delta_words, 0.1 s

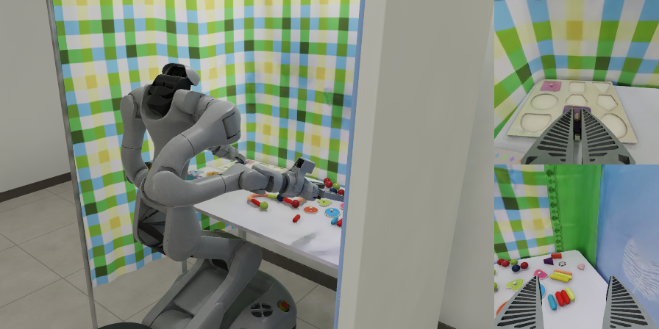R 310 649 1486, 81 35 47, 50 2 -87, 119. L -24 732 2070, 48 54 69, 83 -1 -56, 11. Camera 825, 0 34 94, 100 0 0

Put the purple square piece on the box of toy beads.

R right 0 L left 36 down 5 near 47 cw 1 close 5
